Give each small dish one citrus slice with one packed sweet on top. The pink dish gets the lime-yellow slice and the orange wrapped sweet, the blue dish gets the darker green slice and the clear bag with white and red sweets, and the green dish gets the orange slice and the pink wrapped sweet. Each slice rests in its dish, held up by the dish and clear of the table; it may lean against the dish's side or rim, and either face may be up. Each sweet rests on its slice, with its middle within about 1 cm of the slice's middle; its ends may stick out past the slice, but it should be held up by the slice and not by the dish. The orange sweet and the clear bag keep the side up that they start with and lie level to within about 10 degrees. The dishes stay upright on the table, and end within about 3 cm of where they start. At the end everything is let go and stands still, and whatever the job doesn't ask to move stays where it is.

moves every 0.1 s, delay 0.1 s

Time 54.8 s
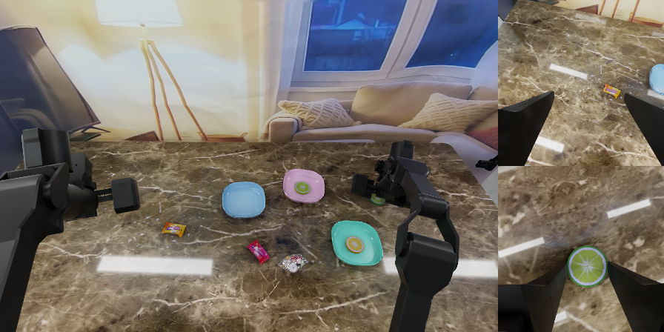C547 R601681383513592537594500467045 L419621333486581556597500524086

R500490499
R499481498
R493462498500499500490
R486450498500497500490
R463458497500493500490
R444473496500489500490
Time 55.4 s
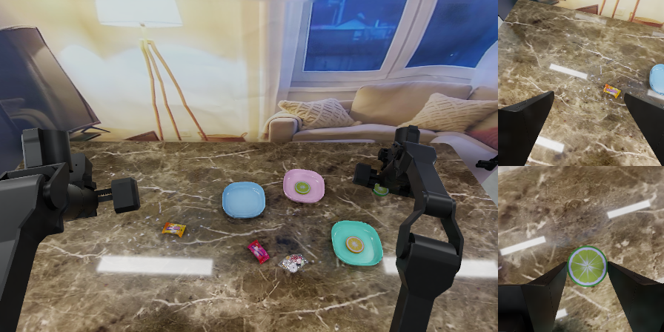C547 R597665382512592537595500469045 L419621333486581556597500524086

R433492497500486500490
R433500497500486500490
R433503497500486500490
R432503497500485500490
R432503498500485500490
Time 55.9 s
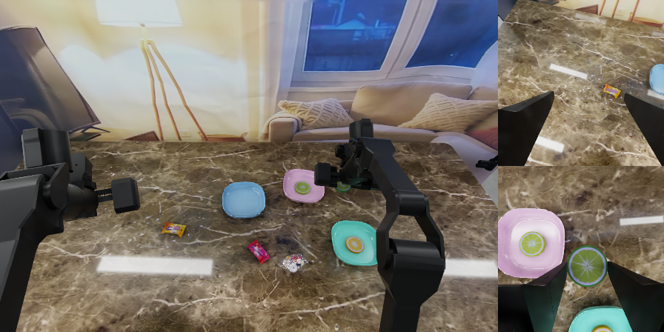C547 R564662381503592539600500493045 L419621333486581556597500524086

R433503498500485500490
R432504497500485500490
R432504497501485500490
R432505497500485500490
R433504498500485500490
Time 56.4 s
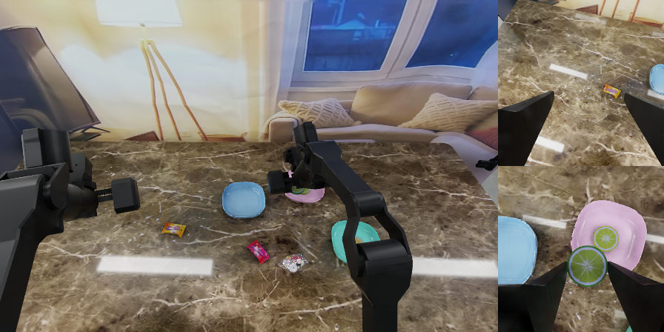C547 R529664380493592538598499519045 L419621333486581556597500524086

R437503498500486500490
R440503498500488500490
R456502499500491500490
R471501499500494500490
R488501500
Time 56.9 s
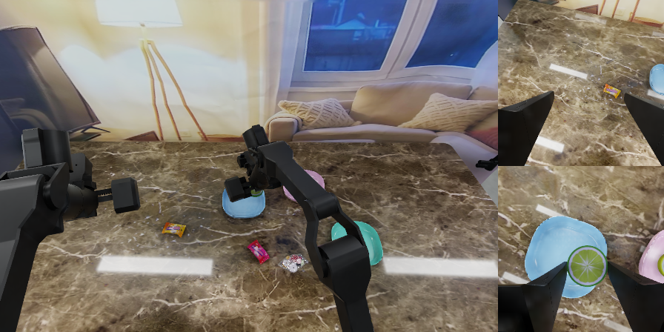C547 R501666379485592536592500539045 L419621333486581556597500524086

R496501500
hold
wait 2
R495505500
R492511499
R487520498
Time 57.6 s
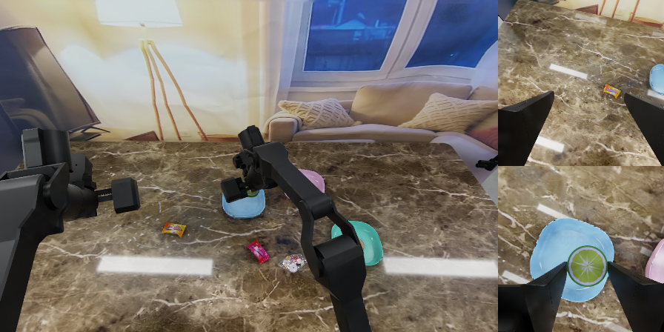C547 R498667379484592535591500541045 L419621333486581556597500524086

R485525498
R490525498
R495520499
R499514500
R500509501
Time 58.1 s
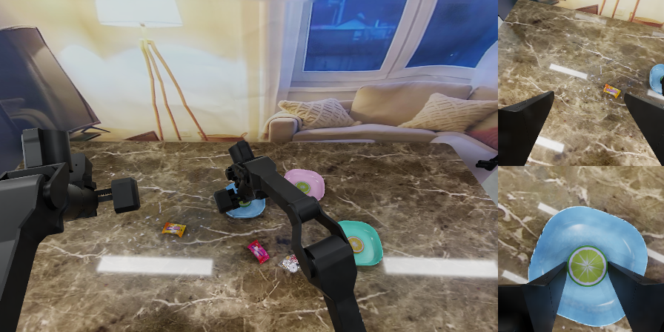C547 R493678377484592535591500541045 L419621333486581556597500524086

R500504500500500500514
R500501500500500500513
R500500500500501501510
hold
hold
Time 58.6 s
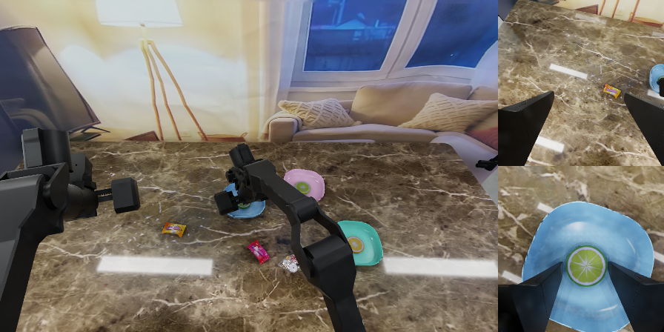C547 R493680378484592535591500541056 L419621333486581556597500524086

hold
hold
R499489500
R499479500
R504466484500498499500
R510459469499497499500
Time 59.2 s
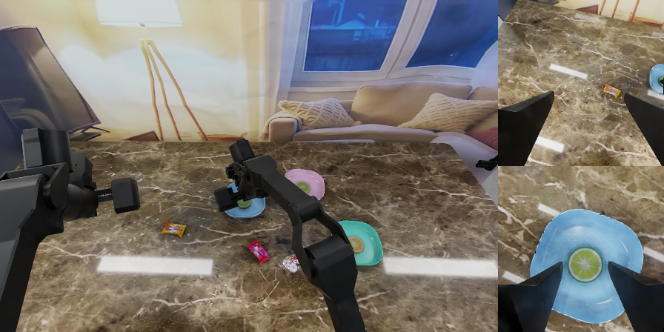C547 R494674377484592535591500540056 L419621333486581556597500524086

R515474449498495499494
R519492437497493499494
R520504434497493498500
R519505438497493498500
R514504455498495499500
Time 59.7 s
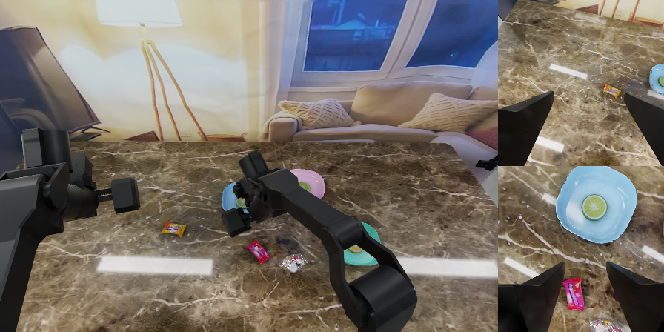C547 R502665350483594530587500549051 L419621333486581556597500524086

R510504470499496499500
R504501487
R501500495
hold
hold
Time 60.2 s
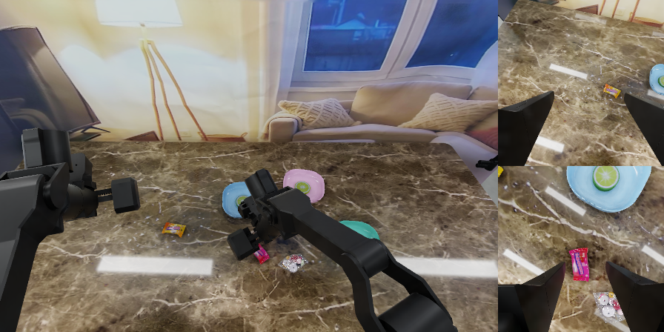C547 R505666339483594528585500553050 L419621333486581556597500524086

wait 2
R500507497500499500500
R500513494500497500500
R499522493500496500500
R498529493500496500500
R499527496
R500523498
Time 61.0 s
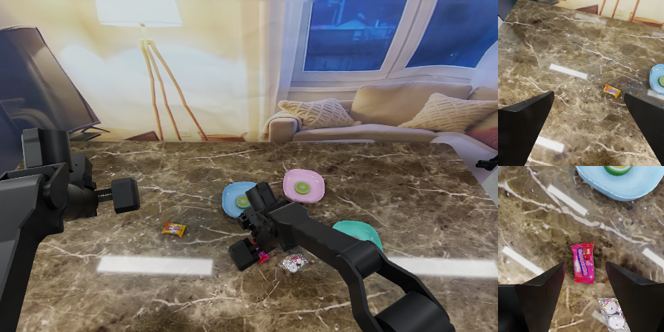C547 R504675337482594528582499557050 L419621333486581556597500524086

R500514500
R500510500
R500505500500500500463
R500502500500500500463
R500501500500500500478
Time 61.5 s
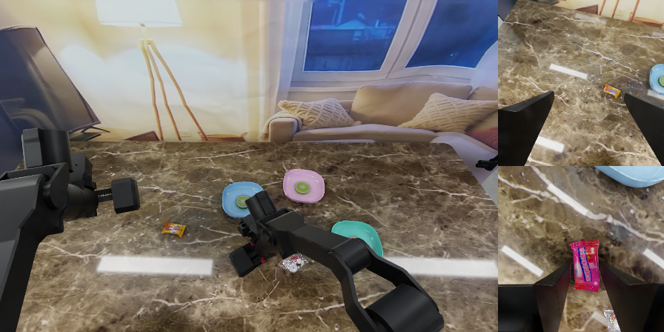C547 R504681336481594528582499557032 L419621333486581556597500524086

R500500500500500500486
R500501499499500500486
R500501500500500500486
hold
hold
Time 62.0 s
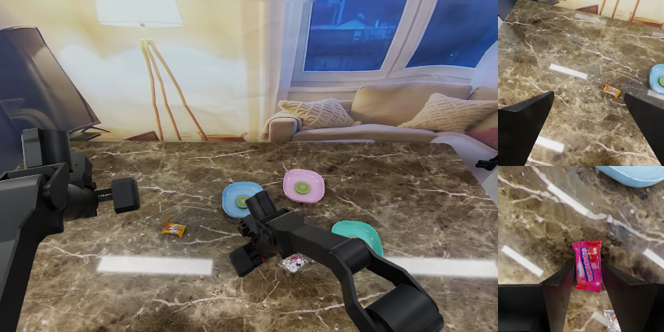C547 R504681336481594528582500557028 L419621333486581556597500524086

hold
R500491500
R500482500
R507465501500503500490
R515453501500506500490
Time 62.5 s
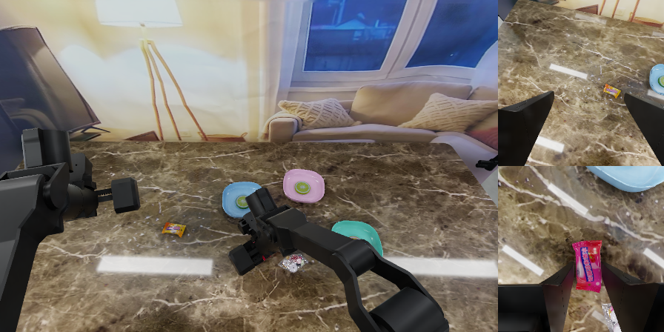C547 R505676336482594527582500557028 L419621333486581556597500524086

R537463502500514501490
R555478503501521501490
R566494503500525500490
R566499504500526499490
R566504503500527500490
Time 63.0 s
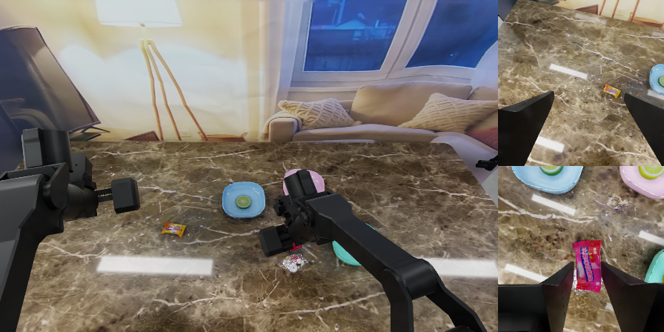C547 R528664337490594531596500529028 L419621333486581556597500524086

R566504503501527500490
R561503503501526500490
R558503502500524500490
R541502502500517500490
R527502502500511500490
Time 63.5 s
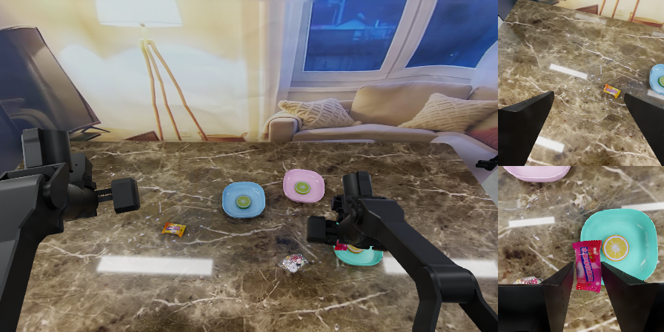C547 R559666338505594533599500485028 L419621333486581556597500524086

R511500502501505500490
R504499501
hold
hold
R505502503
R511506505
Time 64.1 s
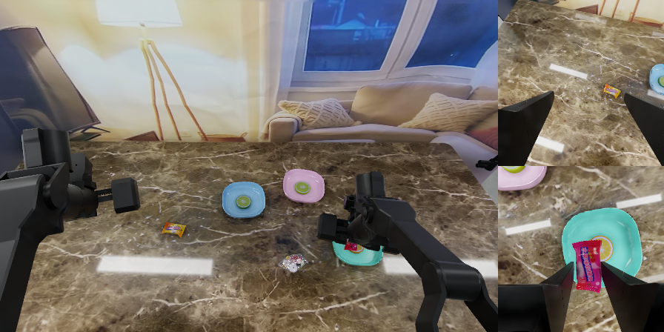C547 R564666338507594533598500478028 L419621333486581556597500524086

R517513507
R520518509
R513520507
R506520503
R500515501
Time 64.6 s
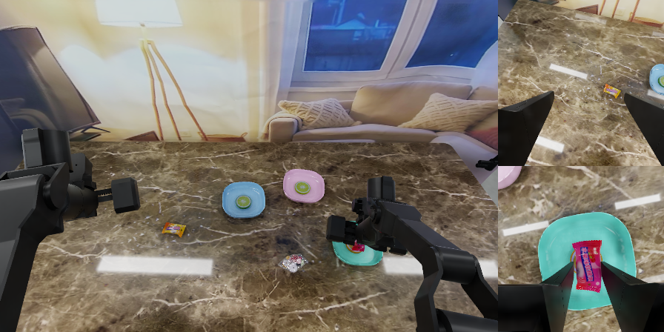C547 R572674341508594533598500478028 L419621333486581556597500524086

R500509501
R500503501500500500516
R500501500500500500516
R500500501500500500512
hold
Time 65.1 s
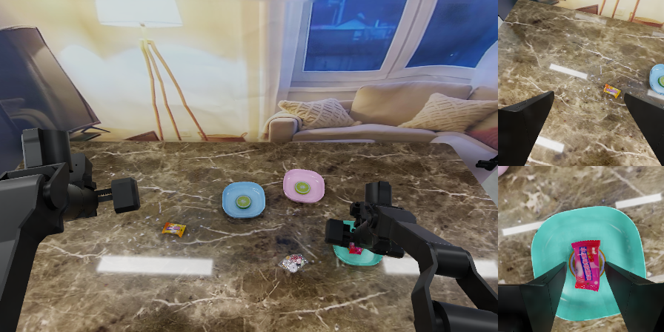C547 R572677341507594532598500478044 L419621333486581556597500524086

hold
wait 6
R500489499
R500479500
R482469493501506499511
R463466487502513499511
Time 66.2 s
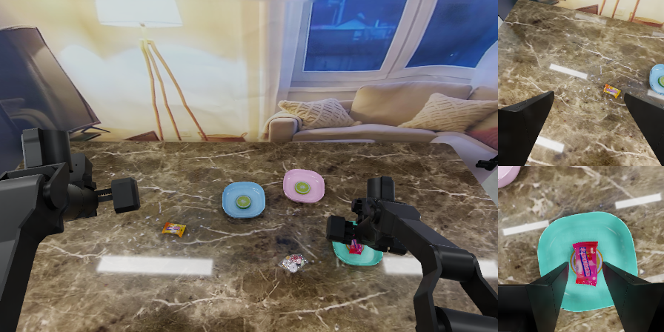C547 R570672341508594533597500478045 L419621333486581556597500524086

R445479480502524499519
R437494477503532499513
R435503476503533498507
R439504477503531498500
R457503483502522498500
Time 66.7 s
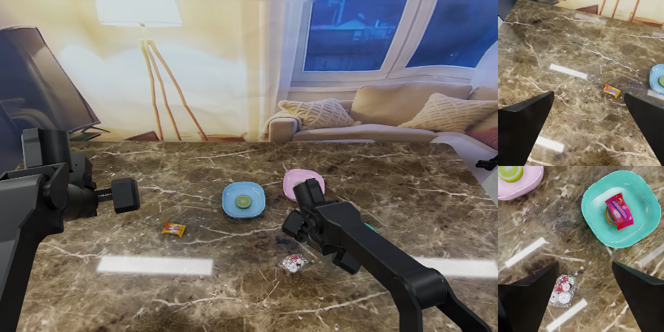C547 R542665331524592530578500437066 L419621333486581556597500524086

R471502489501515499500
R488501495500506499500
R496500499
hold
hold
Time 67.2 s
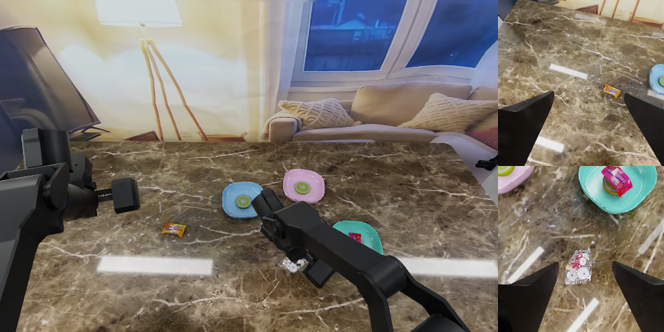C547 R532666327531591526566499425066 L419621333486581556597500524086

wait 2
R496505499
R491510499
R490521499
R491528499
R495527499
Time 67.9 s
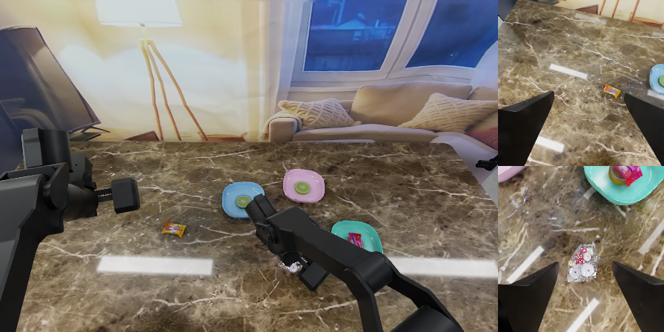C547 R528671327531591527566499425066 L419621333486581556597500524086

R498523499
R500515500
R501510500
R500504500500500500464
R500502500500501500464
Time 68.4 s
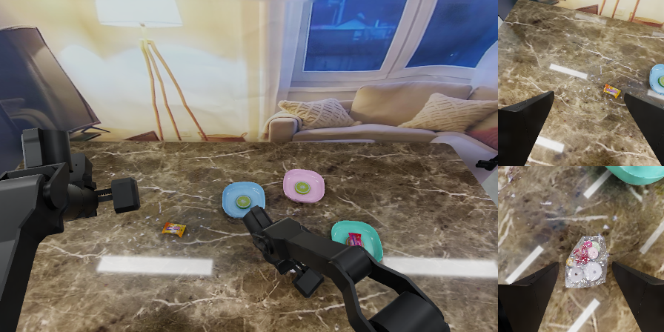C547 R527680327531591527566499425059 L419621333486581556597500524086

R500501499500500500478
R500500500500500500493
R501500499500500500493
R501500500500500500493
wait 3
R500492499
R500483500
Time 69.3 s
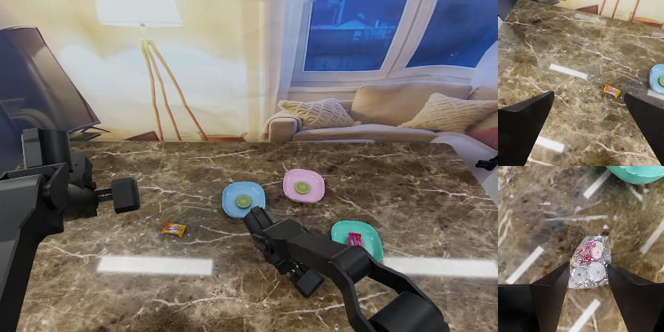C547 R528680327531591527566500425039 L419621333486581556597500524086

R495467508500495500490
R492456514500490500490
R482464530501478500490
R475479541500470500490
R470492548500465500490
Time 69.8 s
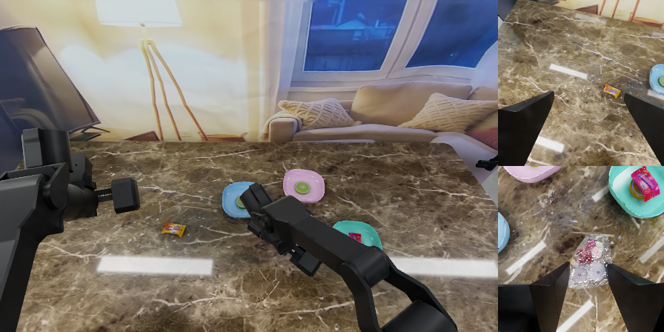C547 R523665335526591532580499440039 L419621333486581556597500524086

R469497550500465501490
R469501550500465501490
R469501551500465500490
R471502547500468500490
R472501544501470500490
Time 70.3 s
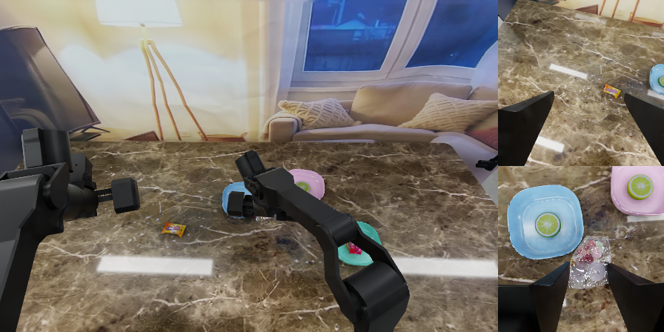C547 R508665360502592539600499496039 L419621333486581556597500524086

R480501531500478500490
R486500520500485500490
R494500509500494501490
R498499503
hold
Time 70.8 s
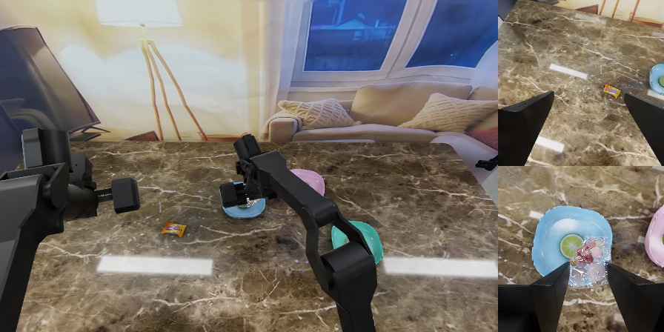C547 R500666372491592538597499524039 L419621333486581556597500524086

hold
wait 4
R495502504
R489506507
R483513510
R481520511
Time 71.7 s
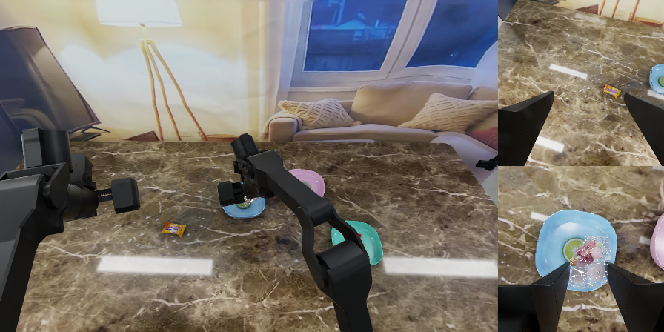C547 R497668374490592539597500524039 L419621333486581556597500524086

R488521508
R494519504
R499515501
R500511500
R501506499500500499516
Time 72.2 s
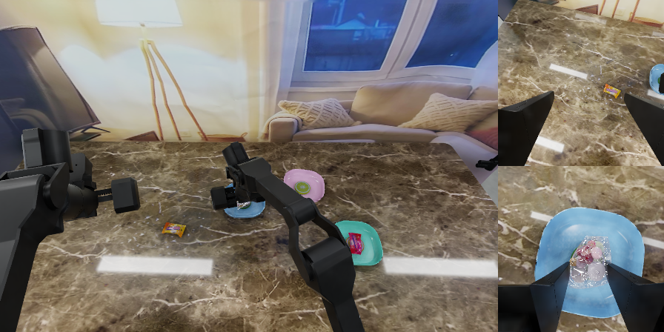C547 R493676376490592538597500524038 L419621333486581556597500524086

R500502500500500499516
R501502500500500499512
hold
hold
hold
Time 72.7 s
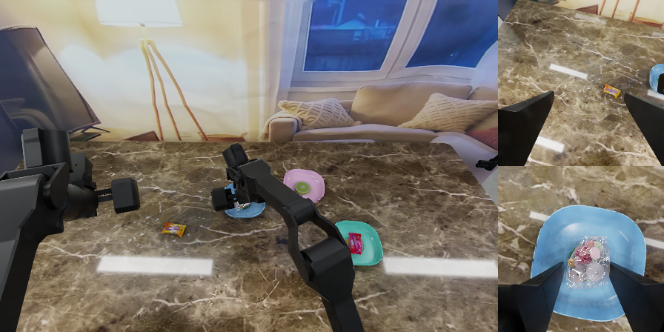C547 R493677377491592538597499524053 L419621333486581556597500524086

hold
R500491500
R500482500
R488471495501493501500
R476465489502487501500
R462474483504476502500
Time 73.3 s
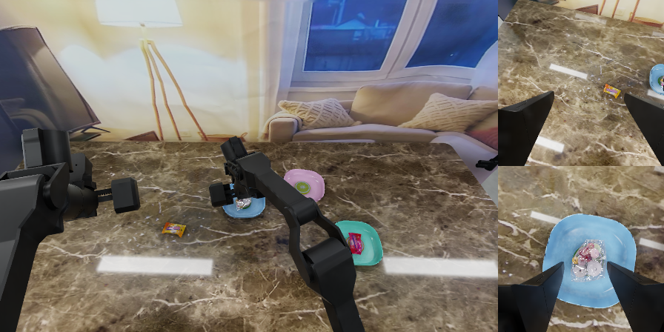C547 R491669376489592539596499529053 L419621333486581556597500524086

R456487479505468503500
R452498477505464503500
R452502477505465504500
R452502477504465505500
R452503477504465505500
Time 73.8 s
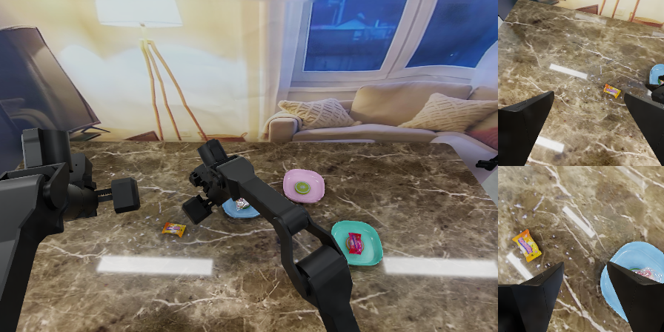C547 R467664365463587532566500575053 L419621333486581556597500524086

R455503478503467506500
R458503479502469506500
R469502484502478504500
R480501490501485502500
R491500496500493501500
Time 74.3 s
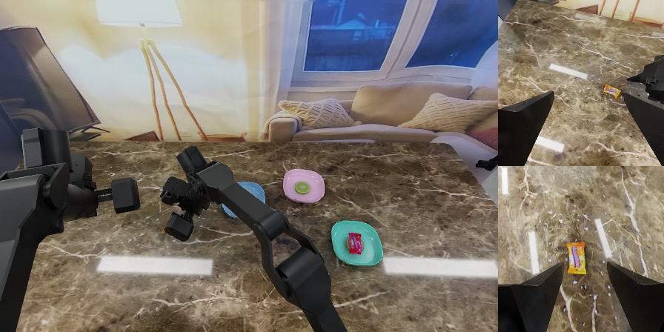C547 R447666355445582512523501597053 L419621333486581556597500524086

R498500499
hold
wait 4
R495507498
R492511497
R490522496
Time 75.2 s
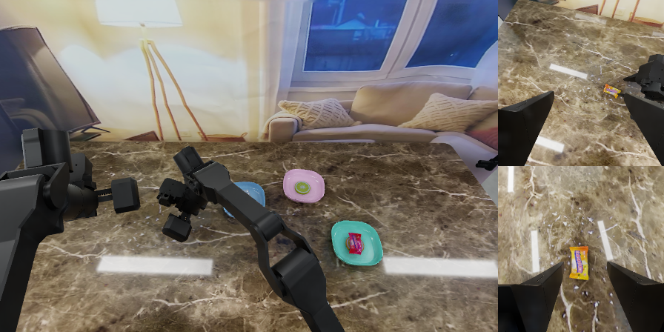C547 R445667354444582510518501598053 L419621333486581556597500524086

R491529496
R495528498
R498523499
R499515500
R500510500
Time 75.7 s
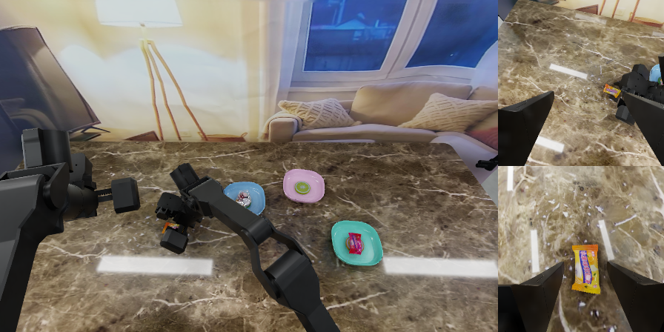C547 R442679353444582509518501598053 L419621333486581556597500524086

R500504501500501500460
R500502500500501500460
R500502499500500500474
R500502499500500500483
R500502499500500500483
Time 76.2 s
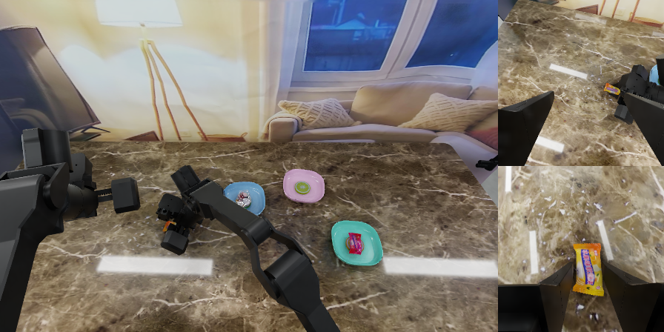C547 R442680353443582511519501598031 L419621333486581556597500524086

R500502499499500500483
hold
R501491499
R502481498
R511461500500504500490
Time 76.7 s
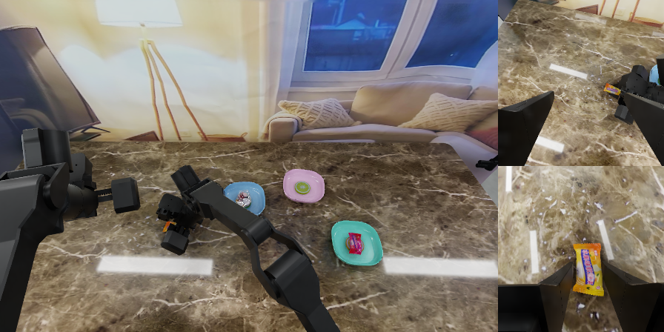C547 R443679353444582510519501598031 L419621333486581556597500524086

R518445503501508500490
R539455513501517500490
R556473522501524501490
R565493528500528500490
R566499529500529500490
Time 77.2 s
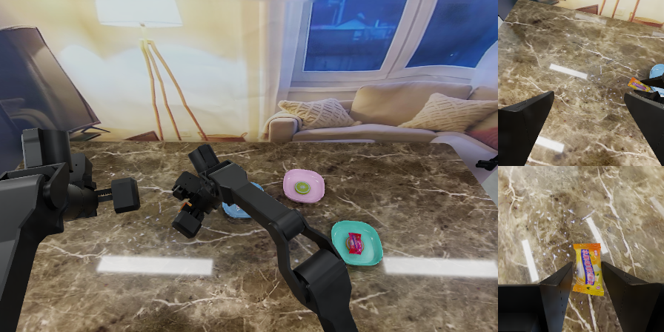C547 R460662358448582524544501590030 L419621333486581556597500524086

R565502528500529500490
R565502528501529501490
R565502529501529500490
R565502528501529500490
R565503528501529500490
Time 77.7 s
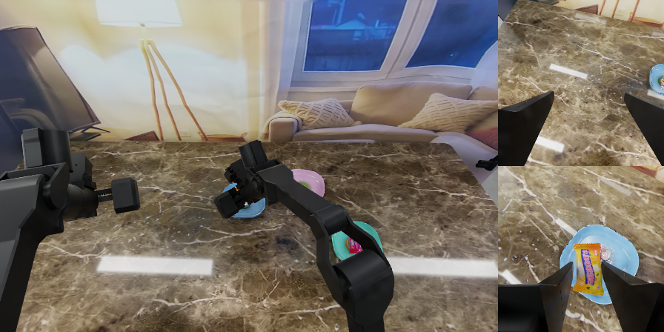C547 R493663372467582546582500557030 L419621333486581556597500524086

R567503528501529500490
R563502526500527500490
R560503525500526500490
R544501519501520501490
R528501513501513501490
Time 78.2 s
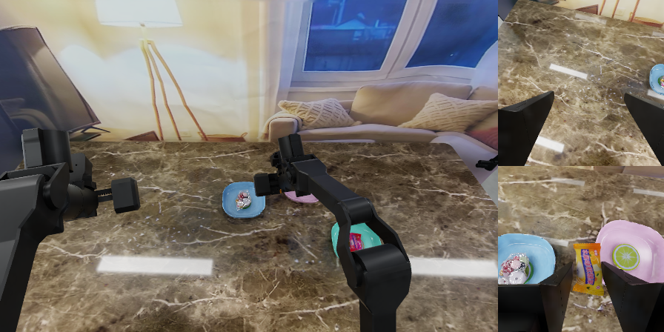C547 R525666385493582556599499514030 L419621333486581556597500524086

R513499506500506500490
R504498503
R500498501
R499498501
R501498500
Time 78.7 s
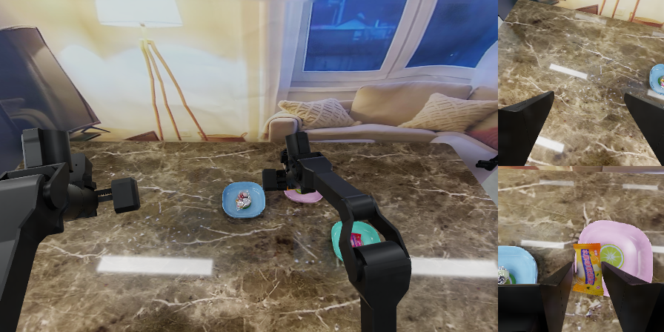C547 R530666387497582557600500506030 L419621333486581556597500524086

R500498500
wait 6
R505501503
R511502505
R520506510
R526510513
R523515512
R516518509
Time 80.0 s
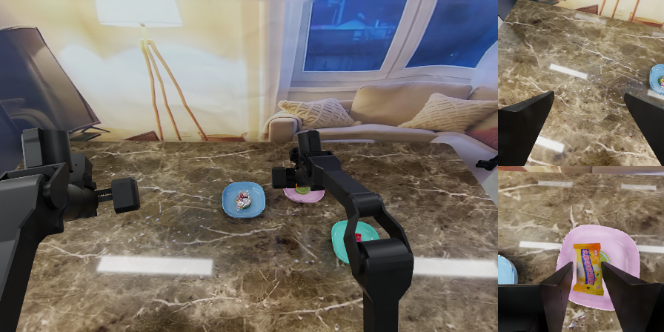C547 R539668391498582557600500505030 L419621333486581556597500524086

R507519505
R503519501
R501513500
R500509500
R500504500500500500516
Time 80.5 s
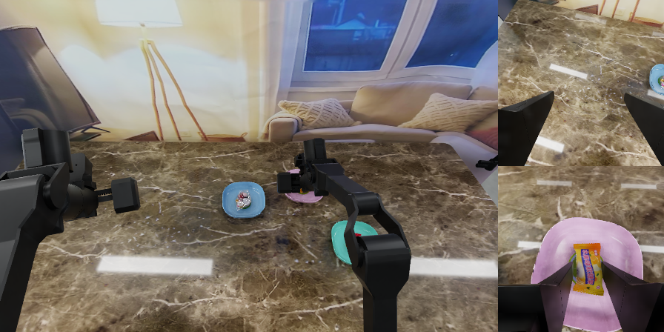C547 R542676393498582557600500505030 L419621333486581556597500524086

R500502500500500500516
R500502500500500500513
hold
hold
hold
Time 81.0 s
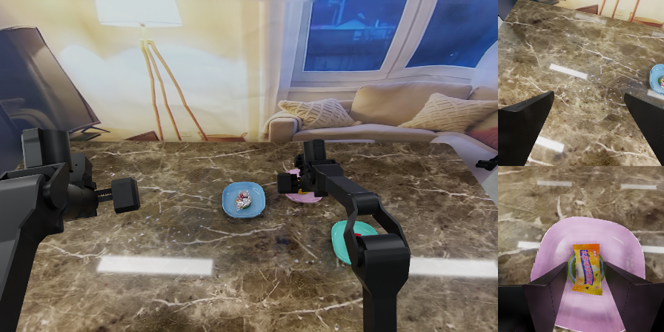C547 R542677393497582557600500505044 L419621333486581556597500524086

hold
R500491499
R500481499
R501461490502500500524
R502447480503500500524
R502447468505499500529
R503452461506499500515
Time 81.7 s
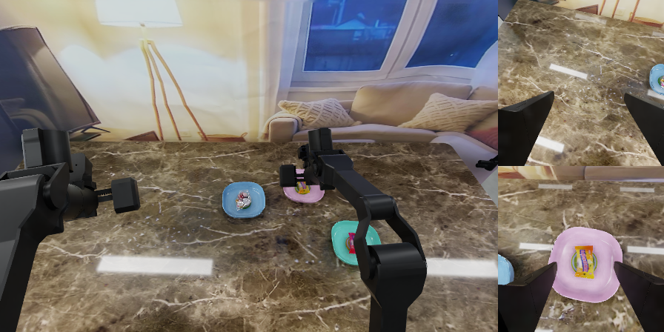C547 R542660387497580559600500505074 L419621333486581556597500524086

R503468468505500501509
R502479478504500501500
R501491490
R500497497
hold
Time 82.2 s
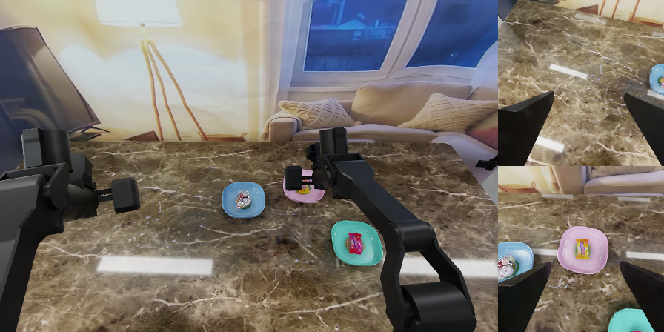C547 R543648376497576564600500506086 L419621333486581556597500524086

hold
hold
hold
hold
hold
